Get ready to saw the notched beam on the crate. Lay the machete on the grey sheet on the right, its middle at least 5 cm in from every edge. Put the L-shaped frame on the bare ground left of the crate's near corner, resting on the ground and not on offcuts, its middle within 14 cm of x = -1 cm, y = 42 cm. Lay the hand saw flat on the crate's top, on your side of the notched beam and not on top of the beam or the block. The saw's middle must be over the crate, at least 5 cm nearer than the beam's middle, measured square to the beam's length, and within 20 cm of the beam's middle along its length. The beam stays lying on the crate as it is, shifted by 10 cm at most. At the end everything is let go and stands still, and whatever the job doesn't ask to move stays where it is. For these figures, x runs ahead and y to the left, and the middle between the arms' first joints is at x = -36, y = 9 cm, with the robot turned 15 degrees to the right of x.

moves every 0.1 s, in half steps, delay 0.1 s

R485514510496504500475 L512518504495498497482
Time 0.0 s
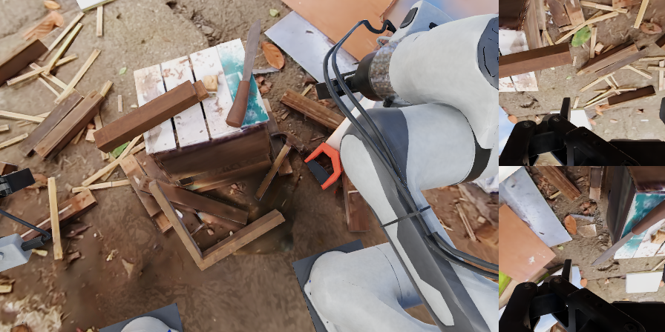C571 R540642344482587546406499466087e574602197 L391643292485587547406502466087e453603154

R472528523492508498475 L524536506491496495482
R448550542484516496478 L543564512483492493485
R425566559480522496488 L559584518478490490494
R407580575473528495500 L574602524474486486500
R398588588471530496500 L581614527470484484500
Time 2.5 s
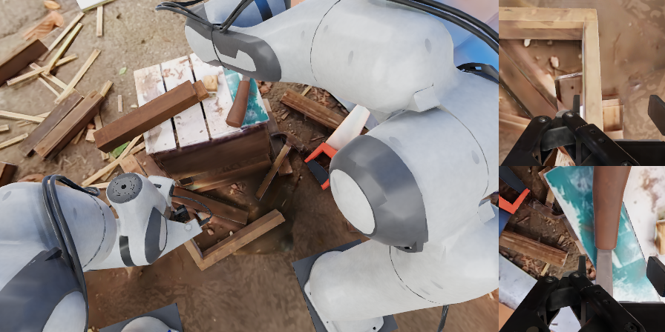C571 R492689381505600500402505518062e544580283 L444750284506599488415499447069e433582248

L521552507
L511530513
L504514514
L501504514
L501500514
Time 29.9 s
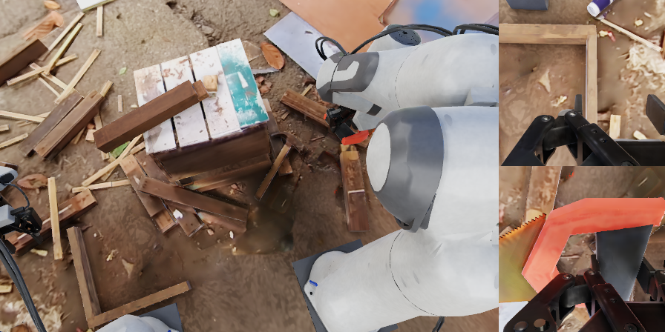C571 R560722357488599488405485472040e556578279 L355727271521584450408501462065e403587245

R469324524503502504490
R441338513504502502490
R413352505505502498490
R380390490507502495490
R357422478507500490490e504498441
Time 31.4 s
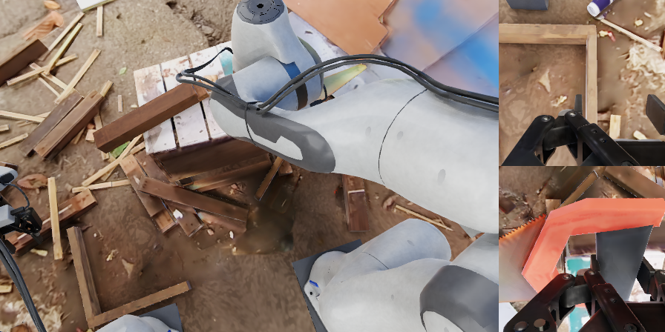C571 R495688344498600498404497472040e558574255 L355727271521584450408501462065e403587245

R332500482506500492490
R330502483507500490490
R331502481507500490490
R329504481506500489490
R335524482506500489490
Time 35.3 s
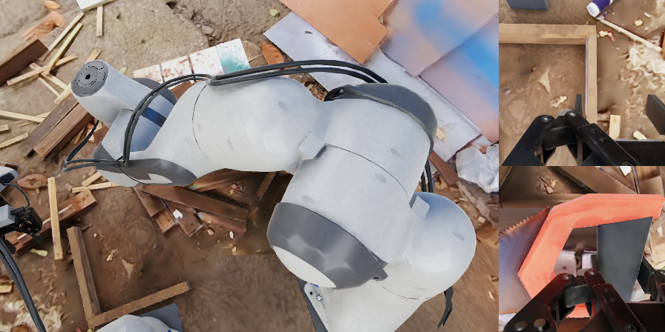C571 R439708334508600505404509472040e524584278 L355727271521584450408500462065e403587245

R500530500
R497534501
R497534501
R495536502
R495536502
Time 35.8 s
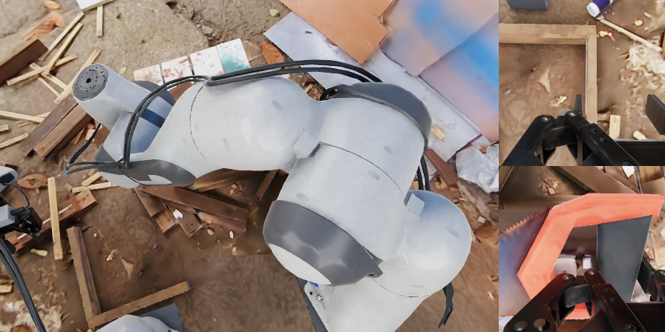C571 R440711334509599505405510472040e523585279 L355727271521584450408500462065e403587245

R495536502
R495530502
R495526502
R495520502
R495518502
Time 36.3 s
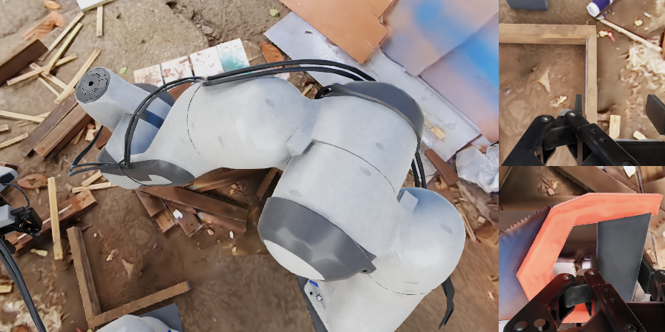C571 R440713334509599504405510472040e522585280 L355727271521584450408500462065e403587245

R496518500
R496516500
R496516500
R496512500
R496508498
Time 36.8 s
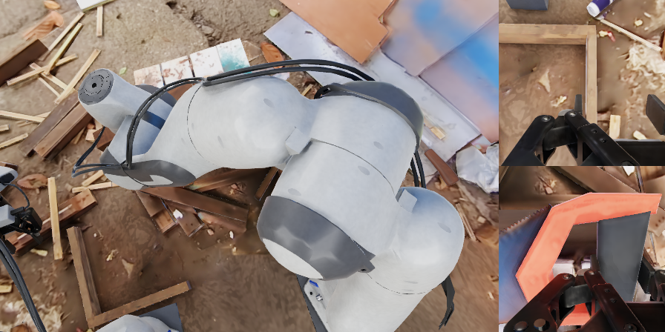C571 R440715335508600505404509472040e522586280 L355727271521584450408500462065e403587245

R500500500
hold
hold
hold
R500500500500500500520
R500500500500500500520
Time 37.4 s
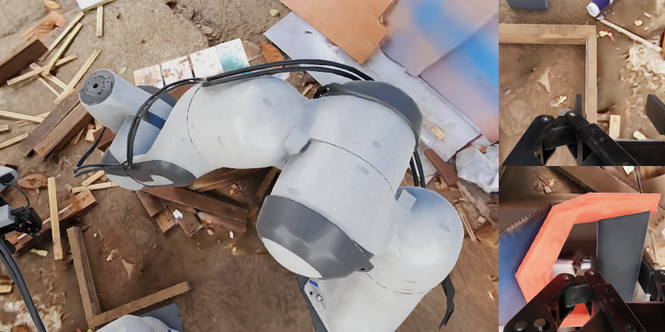C571 R440715335508600505404509472040e522586280 L355727271521584450408500462065e403587245

R500500500500500500520
R503500499498500499513
hold
hold
hold
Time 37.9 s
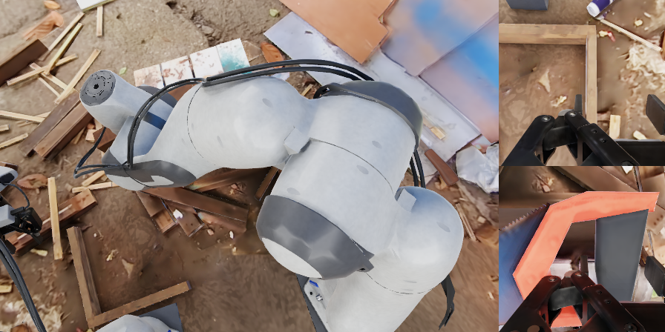C571 R440715335507600505404508472059e522586280 L355727271521584450408500462065e403587245

hold
hold
hold
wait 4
R496476498
R495452497
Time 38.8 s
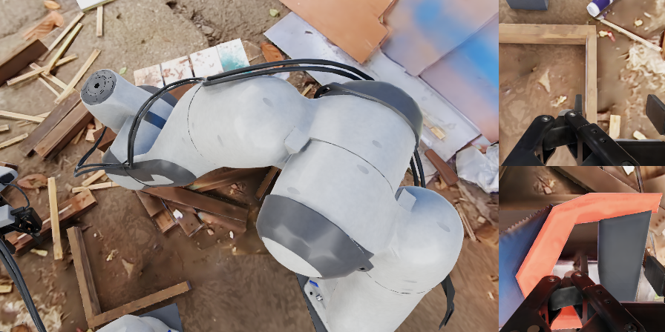C571 R440715335508600505404509473059e522585280 L355727271521584450408500462065e403587245

R496416498
R499386497
R527370510
R554366522
R587386540
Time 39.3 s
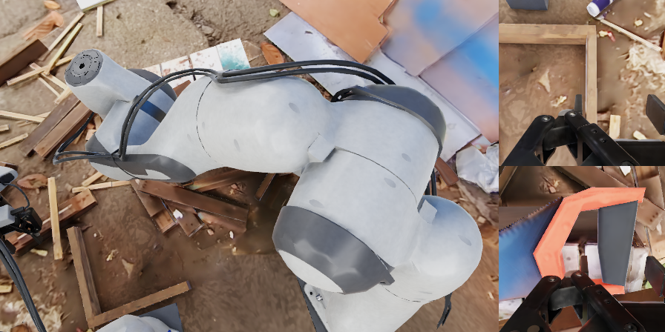C571 R440700336508600504404509472059e527582277 L355727271521584450408500462065e403587245

R612408553
R627426559
R634438559
R633440553
R630440550
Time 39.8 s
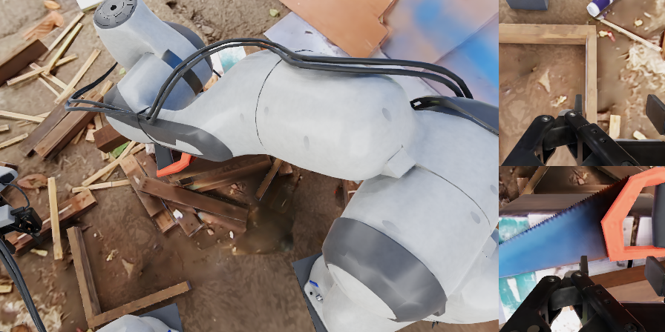C571 R460684348508600504404509472059e539577271 L355727271521584450408500462065e403587245

R618444543
R605448536
R585458528
R568468521
R543482509
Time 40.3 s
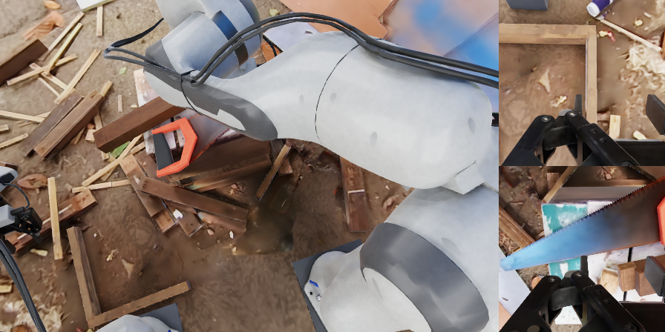C571 R481673359508600504404509473059e548575266 L355727271521584450408500462065e403587245

R522492501
R512498495
R508498493
R507498495
R507498495
R506496497
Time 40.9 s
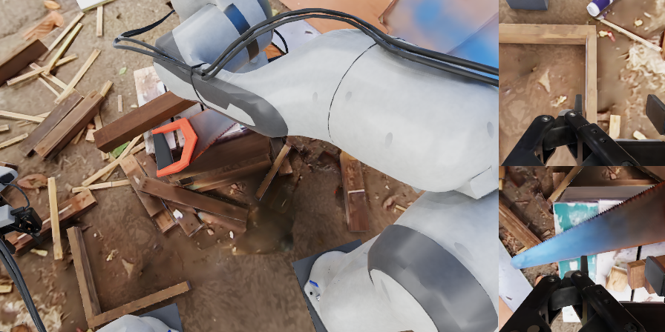C571 R483672359508600504404509472059e549575265 L355727271521584450408500462065e403587245

R504498497
hold
hold
hold
R497502505
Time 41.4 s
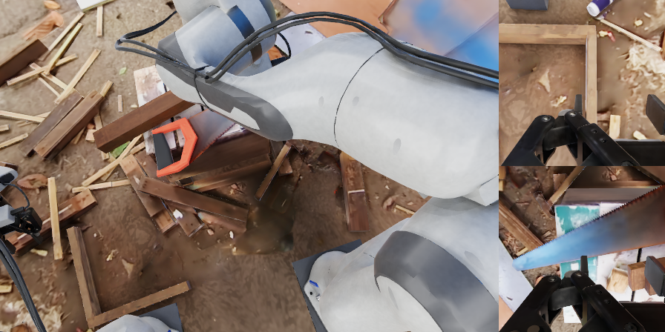C571 R484672358508600504404508472059e550575264 L355727271521584450408500462065e403587245

R497502505
R498502504
hold
hold
hold
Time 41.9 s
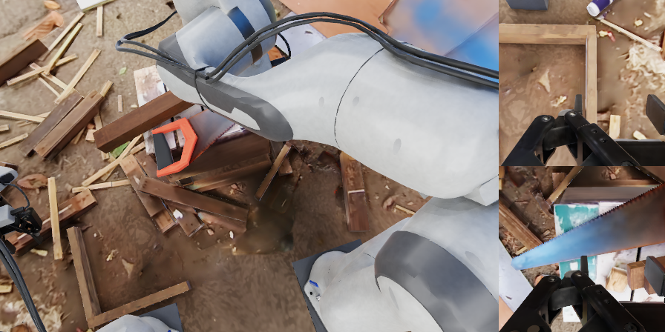C571 R484672358507600504404508472059e550575264 L355727271521584450408500462065e403587245

hold
hold
hold
hold
hold
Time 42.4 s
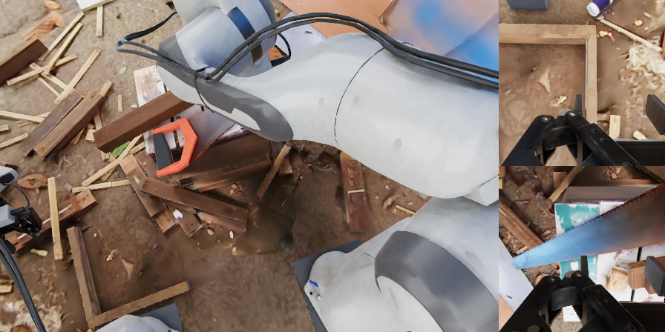C571 R484672358507600505404508472059e550575264 L355727271521584450408500462065e403587245

hold
hold
hold
hold
hold
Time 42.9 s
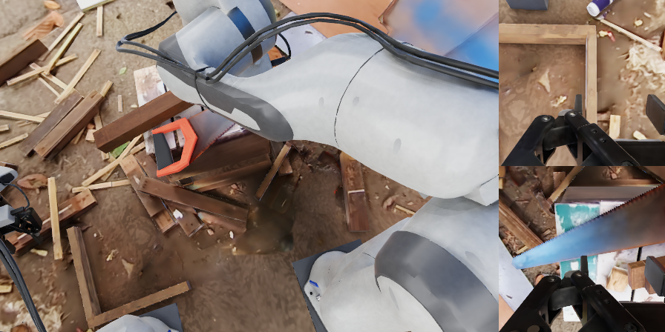C571 R484672359507600505404508472059e550575264 L355727271521584450408500462065e403587245

done
